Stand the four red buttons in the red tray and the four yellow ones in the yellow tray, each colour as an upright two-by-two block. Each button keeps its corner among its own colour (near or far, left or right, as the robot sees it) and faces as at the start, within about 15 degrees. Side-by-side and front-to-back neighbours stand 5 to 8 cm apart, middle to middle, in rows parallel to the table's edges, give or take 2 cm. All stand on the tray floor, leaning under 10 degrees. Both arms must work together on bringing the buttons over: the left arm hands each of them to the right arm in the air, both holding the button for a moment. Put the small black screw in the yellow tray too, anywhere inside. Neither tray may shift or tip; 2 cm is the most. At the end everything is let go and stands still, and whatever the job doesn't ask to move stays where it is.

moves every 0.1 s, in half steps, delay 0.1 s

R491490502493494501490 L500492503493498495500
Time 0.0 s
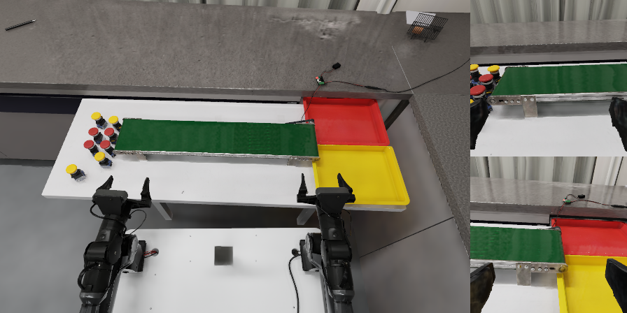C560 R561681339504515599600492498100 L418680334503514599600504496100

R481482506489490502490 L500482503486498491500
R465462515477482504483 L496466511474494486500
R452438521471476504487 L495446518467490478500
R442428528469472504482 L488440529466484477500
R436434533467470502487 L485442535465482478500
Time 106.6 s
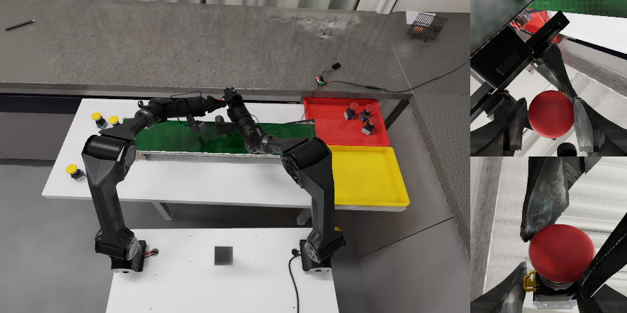C560 R488676418456499590487401493039 L485676405586535538449568552037

R503490500 L500502500501500501512
R503490500 L500502500500500500508
R501492501
hold
hold
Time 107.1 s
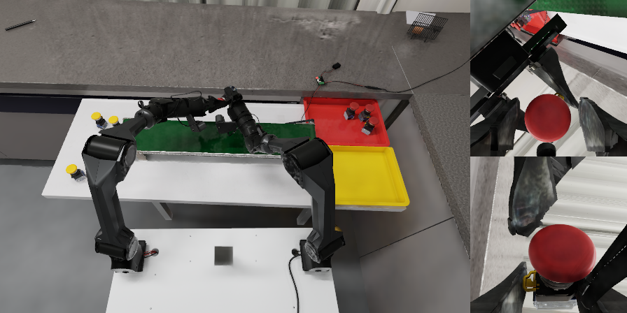C560 R489675418456499590488401493039 L485676405586535538449568553048

L485498495
L472492487
R509502498 L453484477
R519504497 L438472472
R544510493498506504490 L428474473506504510500
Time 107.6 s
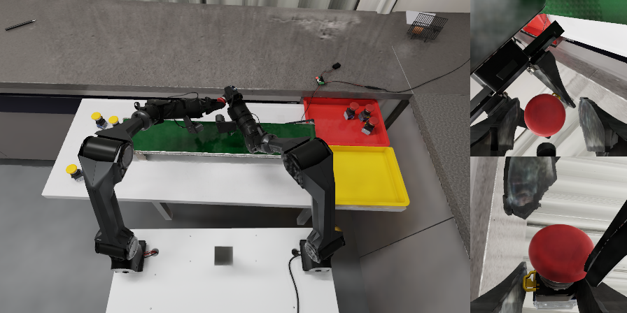C560 R489674418456498590488401492039 L480675403586535538449569552048

R564516488494512508490 L426480477510506520500
R576518486490522516490 L430492482514508531500
R580518488486532523490 L433500487516510536500
R583520488484536530490 L435506493516510539508
R584522487484536533490 L435506499517510541508
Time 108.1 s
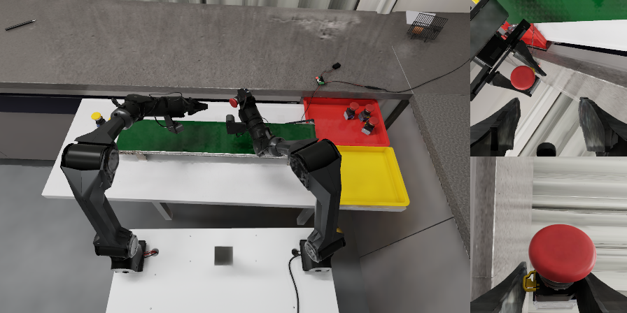C560 R504676417471501596499400500039 L467672399580547536442552562052

R582524484484534533490 L432504504517510541500
R579526484487534533490 L432506507519512542500
R579528484487532533490 L430508511519512542500
R579530484488530535490 L428510513519512542500
R579530484488528535490 L428512515519512542500
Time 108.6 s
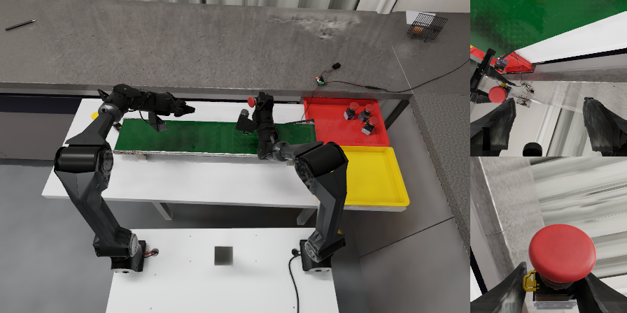C560 R521678414494505600524403506039 L455673398570563534439528574055

R583532482489528536490 L427514517519512542500
R585534484491528538490 L425514518518514545500
R583534482492528536490 L424516519518514545500
R582536484494528535490 L422518521517514544500
R582536484494526535490 L421520522516514545500
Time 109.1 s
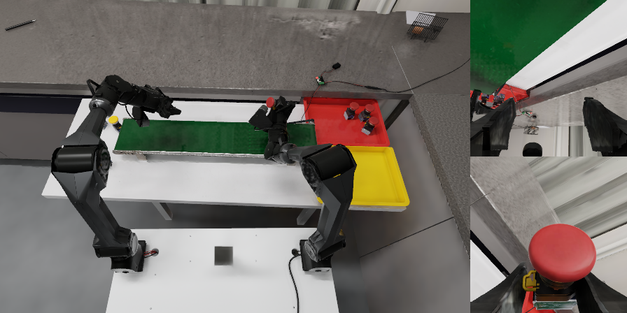C560 R538681411514510599552414502039 L444674399556576533446503584055

R582536484496526535490 L419522523516514545500
R580538482496526535490 L419524523514514546500
R579540481498526534490 L418524525514516546500
R579540481498526534490 L416522526514516546500
R579540484501526534490 L413522526514518546500
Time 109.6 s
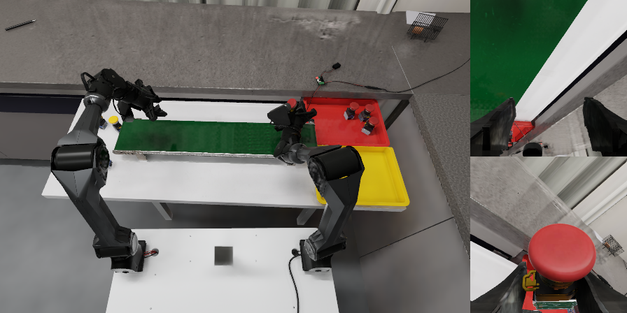C560 R555683408531514594572432487039 L432676400539587531461485591055

R579540484501526534490 L412520527514518546500
R578542482502526533490 L412520527513518548500
R576544481501528531490 L412520527512520550500
R576548483501528531490 L411518526512520550500
R576550486501530531490 L408516525510520550500
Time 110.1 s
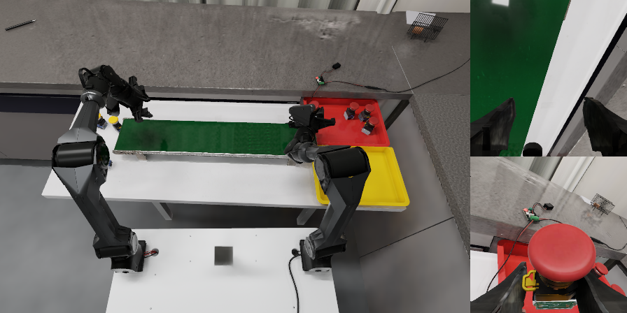C560 R573686406547518586581453465039 L420679401521593530482474595055

R574554490501530531490 L406516527510520550500
R571558496501530531490 L406514527508522552500
R571566502500530530490 L406514527507522553500
R569568506497532530490 L405514528507522553500
R566570508497532530490 L403514527505522554500
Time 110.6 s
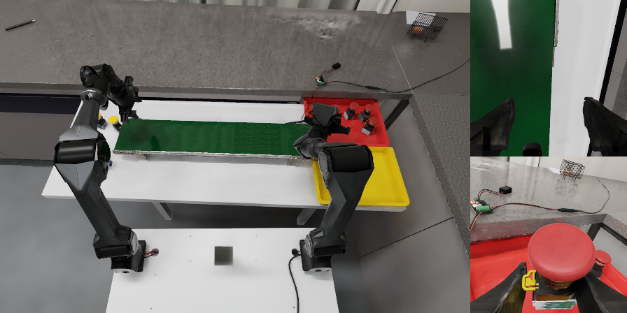C560 R589690405563524574577476441039 L408682402502596528505472596055

R563572511495532528490 L403514529505522557500
R560576514497534527490 L403512532505522557500
R557578516495534528490 L406510535505522557500
R554578519494534527490 L409512535503522558500
R552578523493532525490 L410512534502522560500
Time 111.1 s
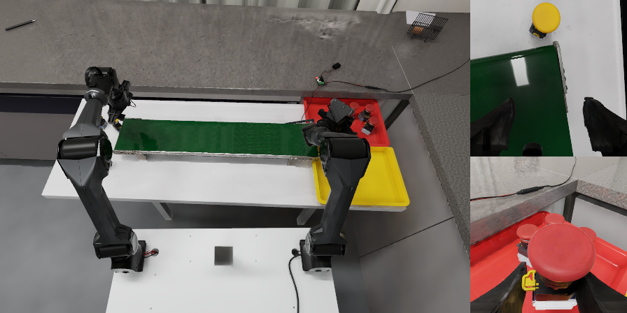C560 R604698407577534554559495419039 L395687402479595523524482595055

R549580526490528522490 L416514534499522559500
R545580527489522521490 L423516534498522558500
R529564520488510513490 L439510530500520548500
R520560520490498506490 L446510529500518545500
R514558522489490502490 L450510528500516543500
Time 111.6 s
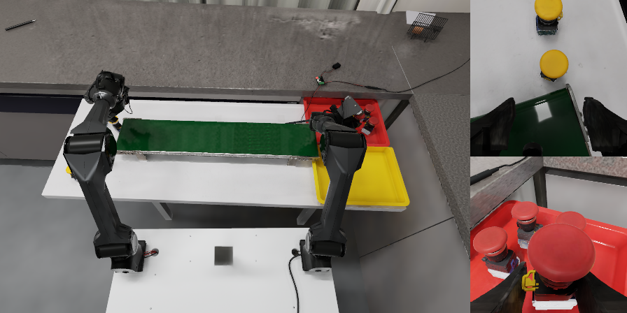C560 R614707410582544536540501408039 L386693404459589520535495594055

R511554525490488501490 L453506528500516540500
R504552523492486499490 L456508528502514536500
R500546521492484499490 L460506527502514530500
R497542521493484501490 L463504527504514529500
R494538521493484501490 L466500525504514526500
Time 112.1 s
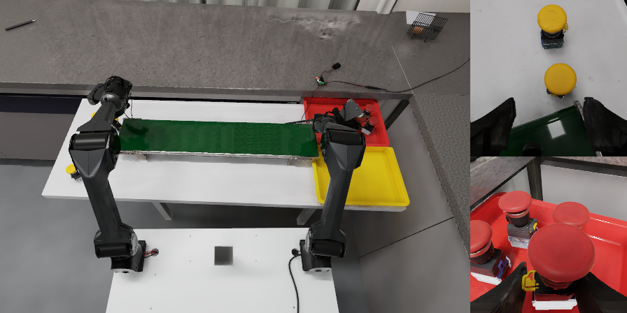C560 R618714411582545535539500408039 L382698405450585517537502593055

R492538518494486500490 L469500525506514522500
R490538516494486500490 L470500526506514522500
R489536515494486500490 L470498526507514520500
R488534513492486499490 L470494524506514519500
R489532512492486499490 L472488522506514519500
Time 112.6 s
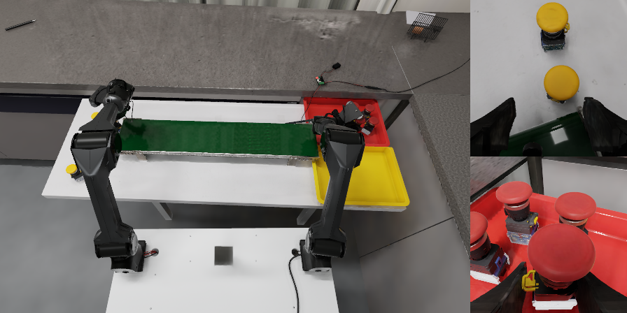C560 R618716412582545535539500408039 L381701405449584518537503593055

R489530512492486499490 L472484522504514520500
R489526512493486501490 L472484522504514520500
R489524512493486501490 L472484522504514520500
R489524512493488501490 L472484522506514519500
R489524512493488501490 L473484518505512517500
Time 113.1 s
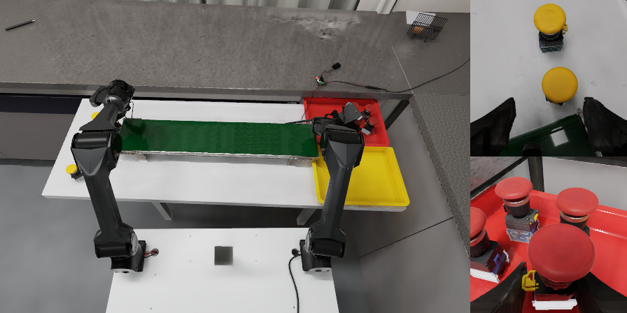C560 R618717412582545536540500408039 L380700407447582520539502592055

R489522512492486499490 L479488513502508514500
R490518509494488500490 L484490506501506510500
R493512504496492498490 L490492504500504506500
R496510498 L496494501
R499508496 L497496500
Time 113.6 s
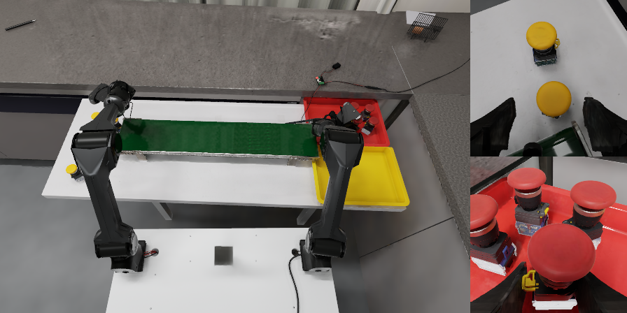C560 R617719414580545539545498411039 L379699408444579523542504591055

R499506496
R499506496
R499504496
R497504497
R500504497
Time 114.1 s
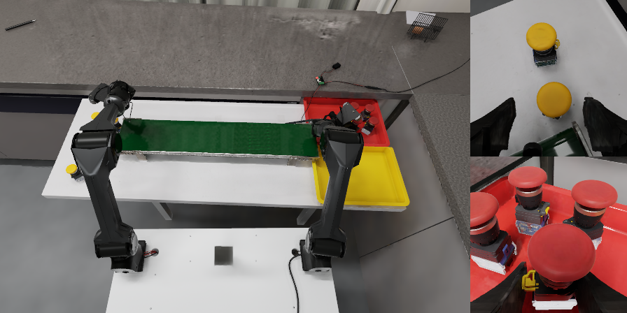C560 R617719414580545540545498411039 L378699408444579523543504590055

R500504497
R499504499
R499504499
R499504499
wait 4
L496508501
L493516501
L490526504
L490532504
L490536504
L491532502
L491530502
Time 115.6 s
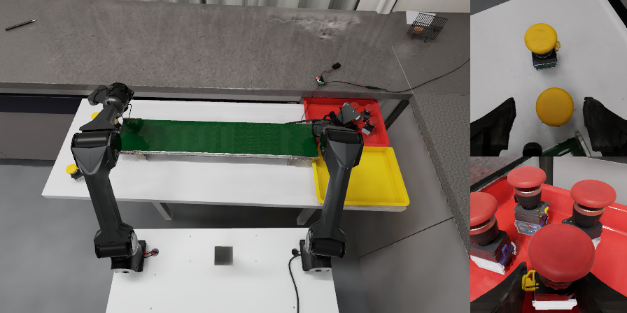C560 R617719414580545539545497411039 L376703409444579524543503590055

L493528501
L493526501
L494524500
L494522500
L497518500
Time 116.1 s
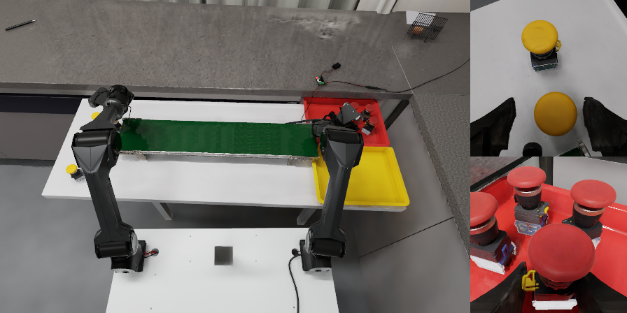C560 R617719414580545539545497411039 L375706410444579524543503590055

L499514499
L500512497
L500510497
L500510497
L500510497
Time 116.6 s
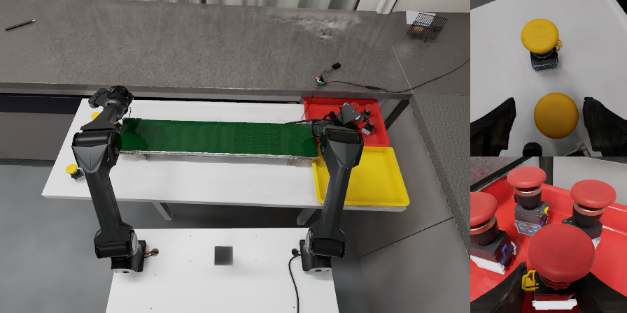C560 R617719414580545539545497411039 L375707410444579524543504590055

L501506499
L500504500
hold
hold
hold
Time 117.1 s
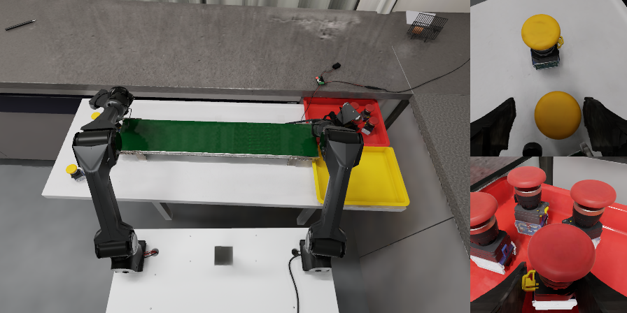C560 R617719414580545539545497411039 L375708409444579523543504590055

hold
L504498507
L508496512
L506496510
L504494504
R500500500500500500518 L503496500500500500467
R500500500500500500518 L504496499500500500467
R500500500500500500514 L504496499500500500481
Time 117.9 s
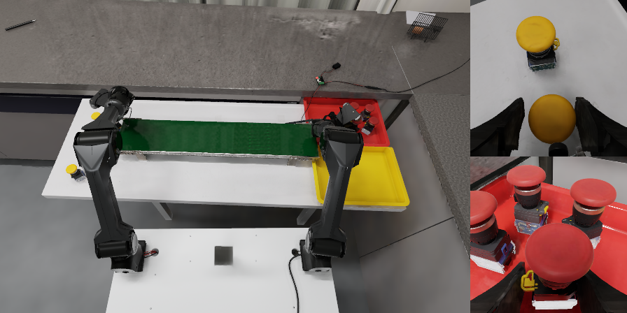C560 R617722413580547538545497411055 L374708411444579524543503590037

R503484503 L504496499500500500486
R504474507 L504496499499500501486
R502476506 L504496499499500501486
R502466506 L501482499
R504460504 L501468499
R493460498 L500442500
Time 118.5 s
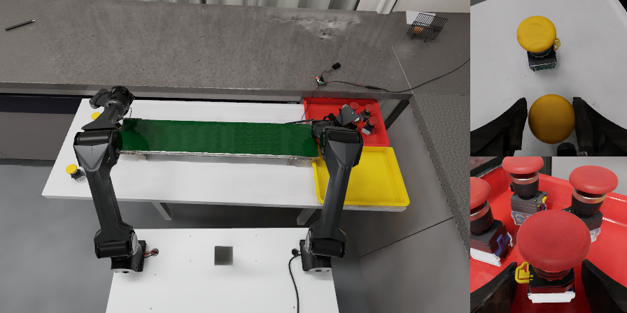C560 R616720413579547539545498411056 L374708410443579523543505590037

R482464492 L500418503
R467460481 L500402503
R452456473 L499398501
R445452471499494496500 L503402500509500489490
R442452471498488491500 L507406499515500481490
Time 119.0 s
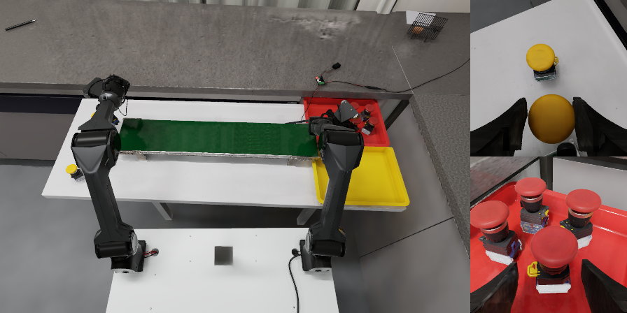C560 R610712410579546540546498411056 L375692411444579523543505590037

R443456475497476484500 L518416500522498470490
R443460481497466479500 L530422500525496462490
R443462487497460476516 L551440503527492458490
R441464491496458474516 L566454503525490456490
R440468492495460473507 L576470505525488456490
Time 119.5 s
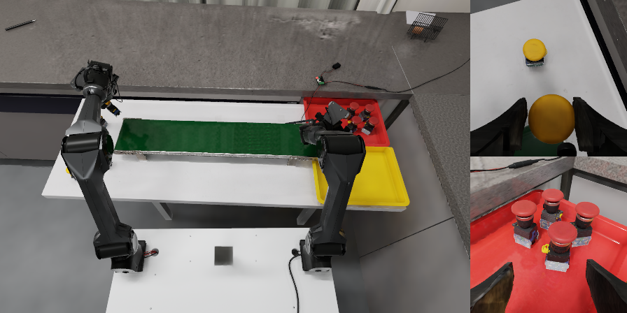C560 R597703406573538557564490424071 L381680410462587530537484592037

R437470492493460471500 L582480505526486453490
R437472492492462470500 L586488507521482452490
R435472493493464468500 L589490510520480450490
R435474493492464467500 L594490513520480450490
R434476495492466467500 L596488512517478450490
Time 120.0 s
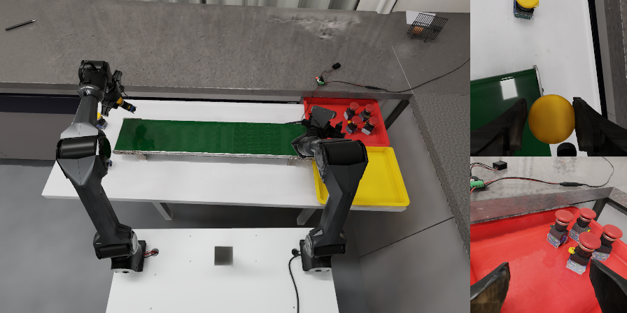C560 R583697404559530575581474447071 L395679407482593533516469594037

R435478496491466465500 L595488514514478450490
R434478497491468463500 L595486514513476448490
R434480497491468463500 L596488512509476447490
R434480497492470461500 L597488510506476447490
R434480497492472461500 L599488509503476446490
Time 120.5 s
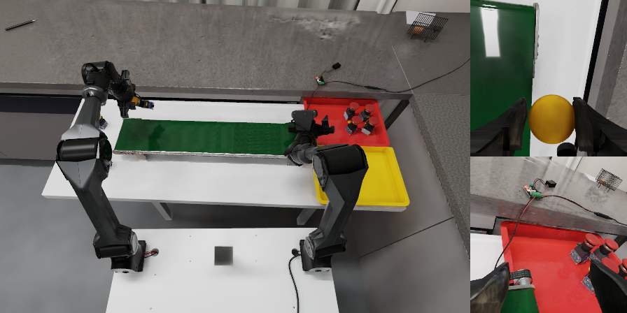C560 R567693404542525587584453473071 L410679408502594535490465593037

R434480497493472458500 L599488506502476445490
R434480497494472457500 L597488505498476443490
R434480497495474459500 L597486505498476443490
R432480496497474457500 L597484505497476442490
R432480496497476457500 L600486505495476440490
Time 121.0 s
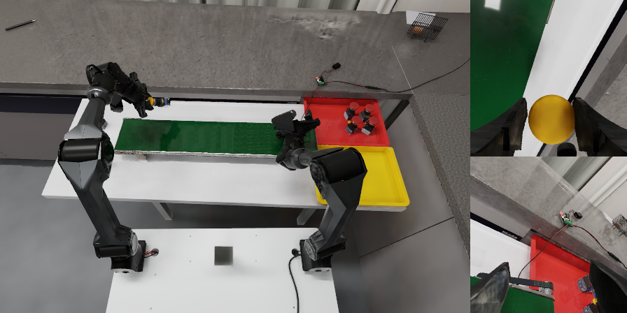C560 R552688403526521594572431495071 L425680406523592533466476591037

R434482497498476456500 L599482506495476440490
R434482497500476457500 L599480509495474440490
R432480499503476458500 L597476510495474440490
R431480500505476458500 L596474512494474439490
R431478500505476458500 L596474512494474439490
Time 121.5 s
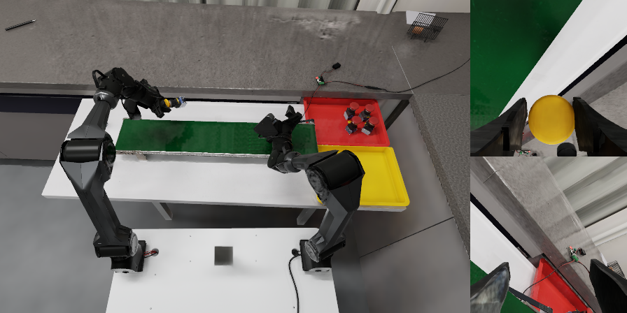C560 R536685402511518598549413510071 L439680405544585531449495586037

R429476501508476458500 L596472512493474437490
R429474504512476460500 L598470512490474437490
R427474505512474462500 L596468512488474436490
R427474505515474463500 L596468512487474437490
R429478504515474463500 L593470511486474435490
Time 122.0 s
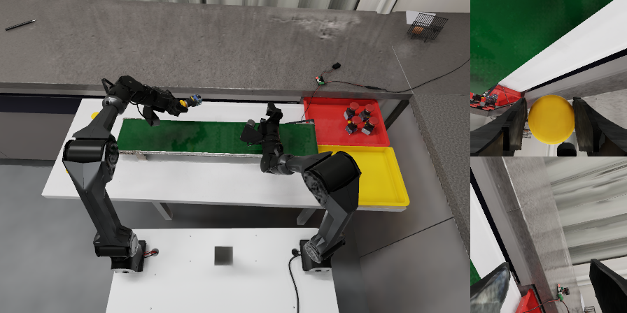C560 R521680401493512599521403513071 L454680404562572531440518578037

R426482504515472465500 L593470511483474435490
R426484504515470465500 L591470510481474434490
R427488508516470467500 L590472511477474435490
R430490511516470470500 L587474511476476436490
R451494511511480479500 L563476511482482449490
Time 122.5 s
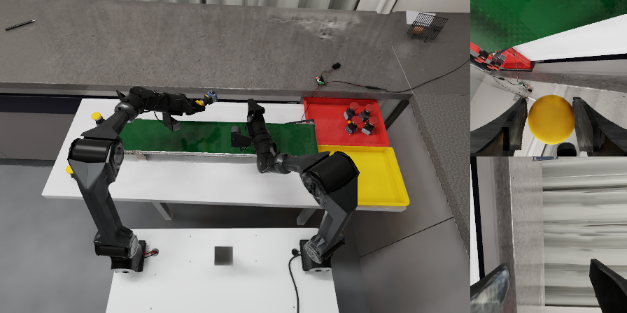C560 R505676401471507595495400505071 L470679404577555534439544567037

R459496515511482485500 L556474512482482452490
R466496519509486486500 L553474512483484454490
R472496522509488489500 L550472512484486458490
R480496526507494493500 L546472510485488462490
R487498528507498496500 L541472510489490467490
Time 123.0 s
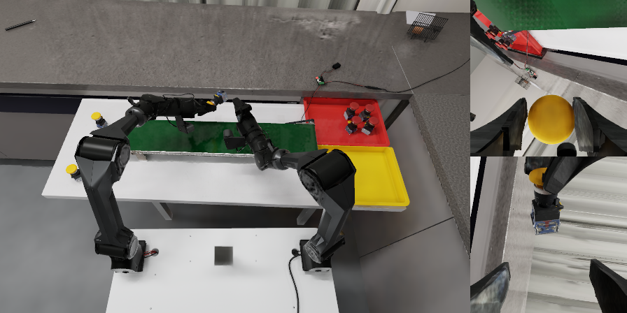C560 R496674401457506590484401499071 L478680404582545535443557559037

R491498529 L536472508488490468490
R494498527506502500500 L534474508489490470490
R500498524 L529472509490492471490
R501498526503504503500 L529472509490492474490
R502496530503506503500 L529472509492494475490
